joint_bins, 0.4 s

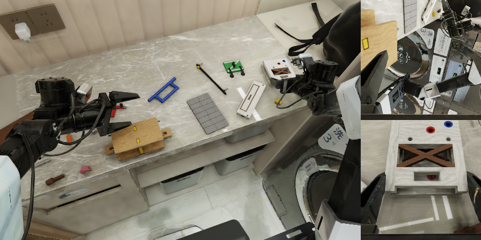R joints -25 125 -62 -35 16 -7, 498 -519 35, 85 -12 -52, -15 -99 -1, 90. L joints -22 125 -102 14 -49 -56, 445 29 159, 17 -89 -41, 10 -40 91, 101. Camera 81 10 675, 49 -16 -85, -31 -95 0

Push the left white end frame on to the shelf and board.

128 120 119 144 128 128 123 128 128 128 128 128 128 255
